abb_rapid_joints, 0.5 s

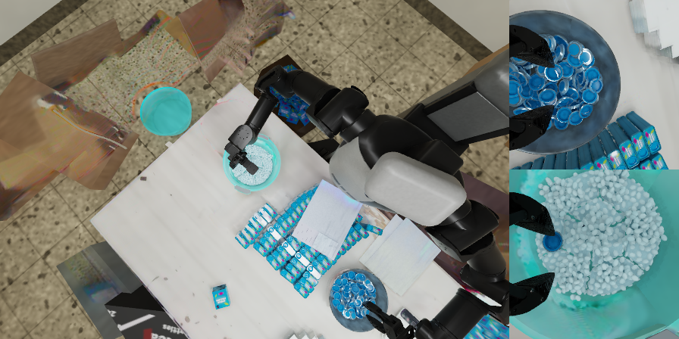R joints 18 -51 3 -105 40 9 75, 284 -430 67, 0 -1 -100, 100 7 0, 58. L joints 12 63 13 -95 19 61 -57, 345 523 154, 21 -28 -94, -39 -90 18, 58. Camera 361 -219 1190, -10 -10 -99, -72 69 0
T_ROB_R: MoveAbsJ [17.7,-51.4,3.1,-105.1,40.4,9.3,75.2], vmax, fine, tool0;
T_ROB_R: g_MoveTo 58.4;
T_ROB_L: MoveAbsJ [12.2,62.6,12.8,-94.6,19.2,61.3,-57.3], vmax, fine, tool0;
T_ROB_L: g_MoveTo 58.5;

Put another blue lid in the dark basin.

T_ROB_R: MoveAbsJ [20.1,-39.1,-3.4,-110.4,45.4,40.0,80.5], vmax, fine, tool0;
T_ROB_R: g_MoveTo 58.0;
T_ROB_L: g_MoveTo 59.6;
